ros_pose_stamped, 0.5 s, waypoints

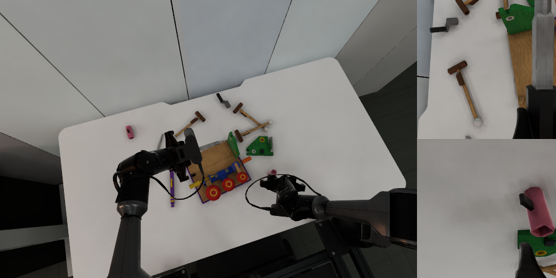R 223 -156 96, 45 -22 -87, 42 91 -1, 44. L 379 116 244, 21 -52 -83, -97 0 -24, 22. Camera 197 119 916, 29 -10 -95, -33 -94 0
right_pose: {position: {x: 0.2233, y: -0.1563, z: 0.0962}, orientation: {x: 0.208, y: 0.943, z: -0.060, w: 0.251}}
right_gripper: {position: 0.0439}
left_pose: {position: {x: 0.3787, y: 0.1164, z: 0.2437}, orientation: {x: 0.654, y: -0.698, z: 0.270, w: 0.106}}
left_gripper: {position: 0.0218}

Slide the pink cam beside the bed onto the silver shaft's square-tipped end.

right_pose: {position: {x: 0.2255, y: -0.1570, z: 0.0902}, orientation: {x: 0.205, y: 0.944, z: -0.061, w: 0.251}}
right_gripper: {position: 0.0443}
left_pose: {position: {x: 0.3787, y: 0.1164, z: 0.2436}, orientation: {x: 0.655, y: -0.698, z: 0.270, w: 0.107}}
left_gripper: {position: 0.0000}
